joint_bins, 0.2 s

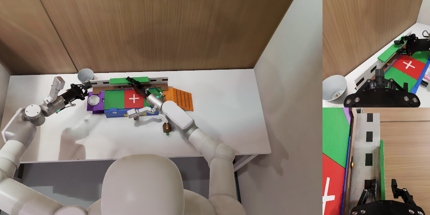R joints 56 14 -73 -53 -34 -9 -12, 658 97 155, 68 74 0, -1 0 100, 30. L joints -98 63 125 -74 -95 -16 -40, 599 281 219, 66 -73 -21, -74 -67 0, 0. Camera 1 -25 1228, 43 -2 -90, -3 -100 1

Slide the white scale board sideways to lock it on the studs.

122 146 130 101 133 133 135 111 130 124 128 131 127 126 129 0
